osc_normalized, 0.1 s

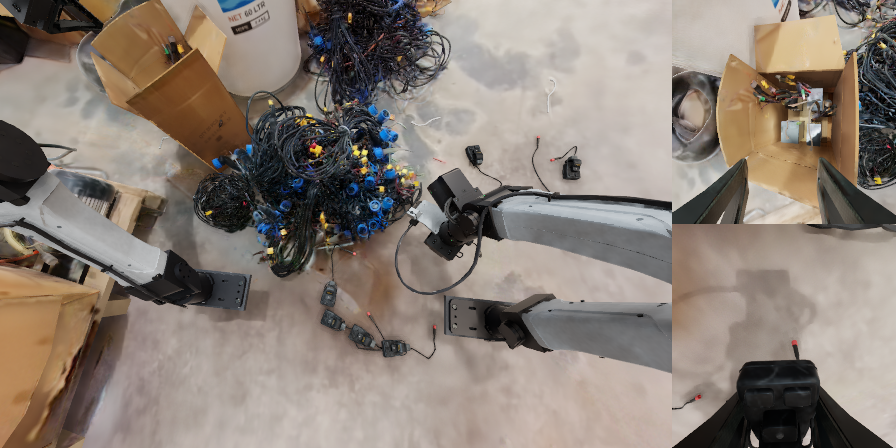R 168 -223 138, -3 -3 -100, 82 -57 -1, 41. L 435 472 466, 52 -10 -85, -61 -74 -29, 50. Camera 49 -2 738, 23 7 -97, 10 -99 -4

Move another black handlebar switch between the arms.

[-0.057, 0.068, -0.001, 0.004, -0.004, 0.001, 1.00, 0.000, 0.000, 0.000, 0.000, 0.000, 0.000, -0.02]
